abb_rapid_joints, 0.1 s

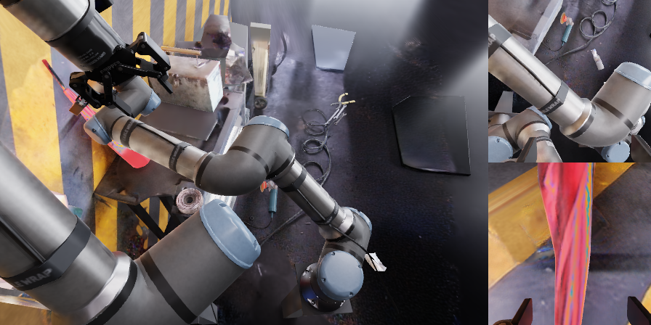R joints -32 -139 -38 -43 102 -193, 577 544 1252, 21 75 -63, -97 25 -3, 87. L joints -51 -72 -48 -157 71 28, 242 163 1530, 11 -33 -94, 19 -92 34, 87. Camera -126 5 1850, 57 -2 -82, -6 -100 -2
T_ROB_R: MoveAbsJ [-31.7,-139.3,-38.3,-42.7,102.0,-192.8], vmax, fine, tool0;
T_ROB_R: g_MoveTo 87.2;
T_ROB_L: MoveAbsJ [-51.1,-72.0,-47.9,-157.4,71.4,27.8], vmax, fine, tool0;
T_ROB_L: g_MoveTo 87.0;

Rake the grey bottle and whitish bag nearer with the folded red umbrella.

T_ROB_R: MoveAbsJ [-31.8,-141.7,-36.3,-42.0,102.0,-192.9], vmax, fine, tool0;
